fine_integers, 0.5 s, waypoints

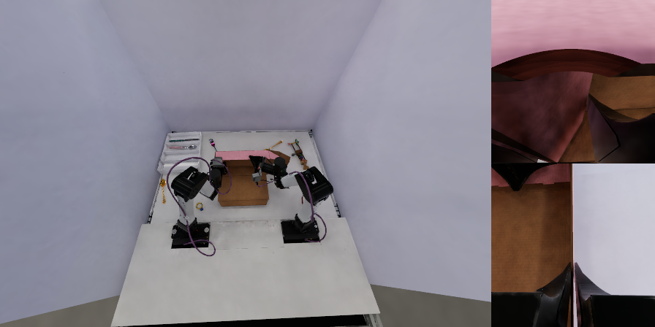R 369 -38 184, 39 92 -2, 8 -2 100, 3. L 406 153 76, 99 -5 -9, -5 -100 1, 45. Camera -167 16 957, 54 -3 -84, -3 -100 1
36871,-3791,18382,4905,20342,20341,288,40565,15317,7646,22880,-509,20912,4520

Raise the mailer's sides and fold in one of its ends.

36785,-3734,18283,4877,20394,20334,0,40908,17338,7918,23152,352,21342,0
